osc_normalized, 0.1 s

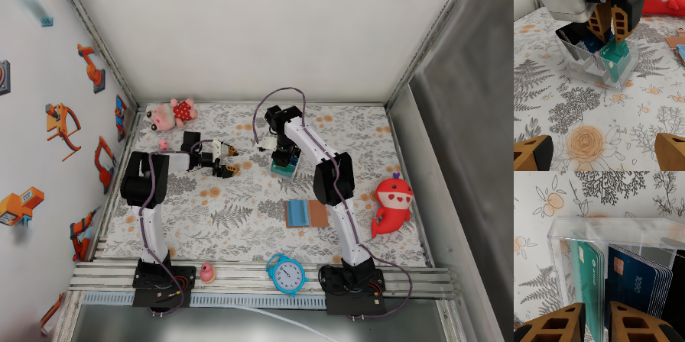R 412 -92 66, -4 -2 -100, 93 -35 -3, 14. L 411 89 64, 10 -96 -27, -99 -10 1, 65. Camera -118 -12 946, 48 2 -87, 2 -100 -1

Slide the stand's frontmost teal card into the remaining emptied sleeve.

[0.000, 0.000, 0.000, -0.004, -0.002, 0.000, 0.68, 0.000, 0.000, 0.000, 0.000, 0.000, 0.000, -0.42]
